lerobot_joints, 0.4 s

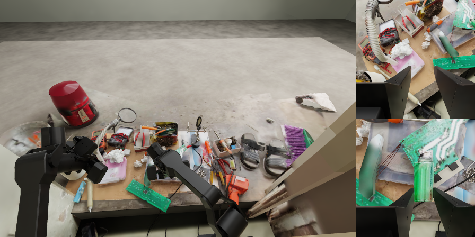R joints 38 95 78 -59 13 31, 300 -43 130, 32 -3 -95, 8 -100 6, 25. L joints 13 75 94 -80 19 44, 282 237 300, 52 -22 -83, -56 -82 -14, 33. Camera -47 -62 858, 70 -4 -72, -5 -100 0
{"right_j1.pos": 38.3, "right_j2.pos": 95.4, "right_j3.pos": 78.2, "right_j4.pos": -58.9, "right_j5.pos": 12.8, "right_j6.pos": 31.4, "right_grip.pos": 29, "left_j1.pos": 13.2, "left_j2.pos": 75.3, "left_j3.pos": 94.1, "left_j4.pos": -79.9, "left_j5.pos": 19.1, "left_j6.pos": 44.5, "left_grip.pos": 38}

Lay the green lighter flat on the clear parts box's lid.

{"right_j1.pos": 49.7, "right_j2.pos": 97.6, "right_j3.pos": 75.9, "right_j4.pos": -54.6, "right_j5.pos": 19.3, "right_j6.pos": 49.5, "right_grip.pos": 23, "left_j1.pos": 13.2, "left_j2.pos": 75.3, "left_j3.pos": 94.1, "left_j4.pos": -79.9, "left_j5.pos": 19.1, "left_j6.pos": 44.5, "left_grip.pos": 39}
